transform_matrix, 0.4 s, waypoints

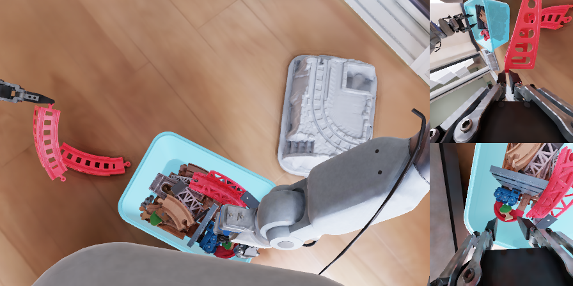R 180 -34 111, -10 21 -97, 100 3 -9, 44. L 390 407 222, 10 -83 -54, 23 55 -80, 8. Camera 107 4 1203, 25 4 -97, 17 -99 0
right matrix: -0.010 0.995 -0.096 0.180 0.978 0.030 0.208 -0.034 0.210 -0.091 -0.973 0.111; gripper: 0.044
left matrix: -0.967 0.232 0.103 0.390 0.043 0.549 -0.835 0.407 -0.250 -0.803 -0.541 0.222; gripper: 0.008

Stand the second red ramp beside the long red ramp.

right matrix: -0.010 0.995 -0.097 0.180 0.977 0.030 0.213 -0.032 0.215 -0.093 -0.972 0.110; gripper: 0.045
left matrix: -0.915 -0.056 0.399 0.348 -0.376 0.475 -0.796 0.437 -0.145 -0.878 -0.455 0.184; gripper: 0.000
